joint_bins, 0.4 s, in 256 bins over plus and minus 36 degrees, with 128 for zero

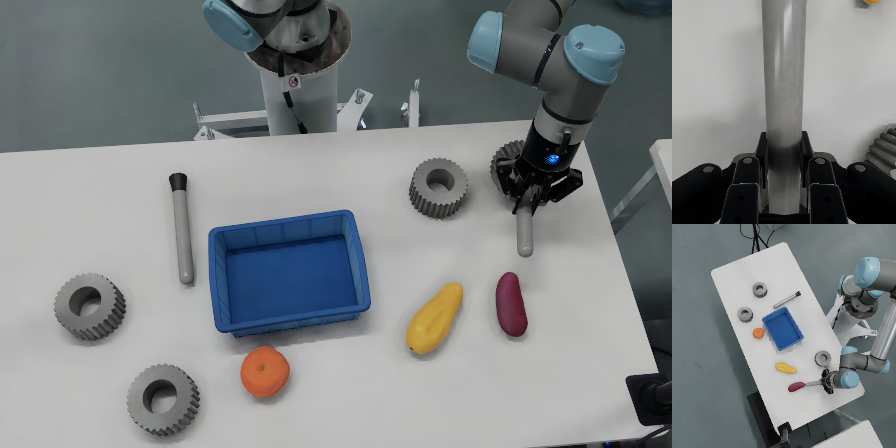R joints 171 -111 -105 -48 76 69, 280 552 83, 23 5 -97, 21 -98 0, 25. Camera 850 440 966, -42 -17 -89, -39 92 1

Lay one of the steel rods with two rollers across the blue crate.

122 121 133 128 133 122 1
